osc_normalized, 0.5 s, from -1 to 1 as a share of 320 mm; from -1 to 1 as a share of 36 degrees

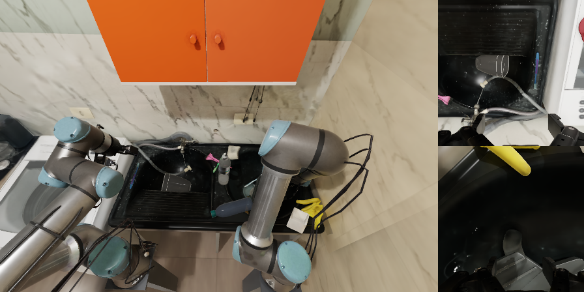R 445 -423 -16, -16 -32 -93, -64 76 -15, 67. L 374 364 350, 45 0 -89, 0 100 0, 88. Camera -120 -48 971, 67 0 -75, 2 -100 2

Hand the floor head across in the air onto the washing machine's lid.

[-0.003, 0.000, 0.003, 0.002, 0.002, -0.004, -0.54, 0.000, 0.000, 0.000, 0.000, 0.000, 0.000, -1.00]
